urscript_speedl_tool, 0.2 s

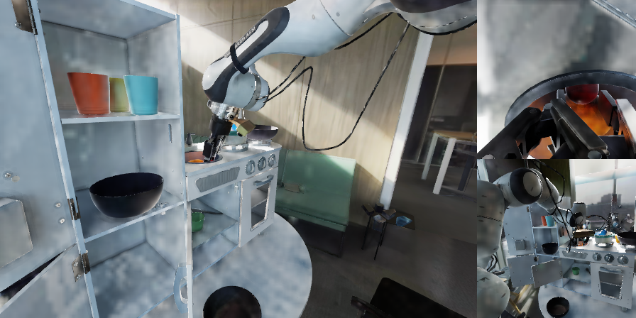R -94 209 701, -29 95 10, -26 2 -97, 40. Camera 643, 1 27 96, 100 -4 0

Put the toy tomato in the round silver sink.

speedl(in_tool([0.000, 0.000, 0.000, 0.00, 0.02, 0.00]), a=5)
rq_move(129)
